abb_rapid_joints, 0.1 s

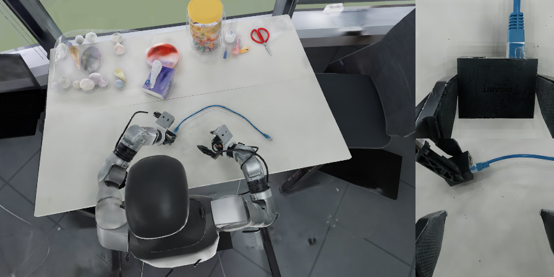R joints -8 -36 -10 -26 34 47 39, 287 -127 80, 63 67 -39, 66 -73 -20, 74. L joints -66 24 -37 15 -56 77 10, 353 16 31, 38 -30 -88, -68 -73 -4, 56. Camera -68 -80 900, 40 -6 -91, -17 -99 -1
T_ROB_R: MoveAbsJ [-7.5,-35.6,-9.6,-26.0,34.2,47.1,38.8], vmax, fine, tool0;
T_ROB_R: g_MoveTo 74.1;
T_ROB_L: MoveAbsJ [-66.1,24.2,-37.1,14.6,-56.3,76.5,9.6], vmax, fine, tool0;
T_ROB_L: g_MoveTo 55.6;

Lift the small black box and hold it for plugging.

T_ROB_R: MoveAbsJ [-6.8,-32.7,-12.0,-23.6,37.8,46.2,41.0], vmax, fine, tool0;
T_ROB_R: g_MoveTo 61.5;
T_ROB_L: MoveAbsJ [-58.6,28.8,-36.2,-1.5,-55.8,69.6,11.2], vmax, fine, tool0;
T_ROB_L: g_MoveTo 14.4;
